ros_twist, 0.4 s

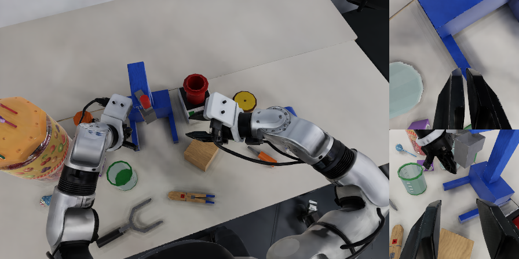R 304 -94 175, 48 77 -43, 86 -52 2, 32. L 394 49 63, 38 -34 -86, -66 -76 1, 3. Camera 90 -20 680, 37 -14 -92, -35 -94 0

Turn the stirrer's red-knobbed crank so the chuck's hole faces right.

right_twist: {linear: {x: 0.075, y: 0.086, z: 0.152}, angular: {x: 0.05, y: -0.01, z: 0.40}}
right_gripper: {position: 0.032}
left_twist: {linear: {x: 0.000, y: 0.001, z: 0.000}, angular: {x: 0.00, y: 0.00, z: 0.00}}
left_gripper: {position: 0.002}
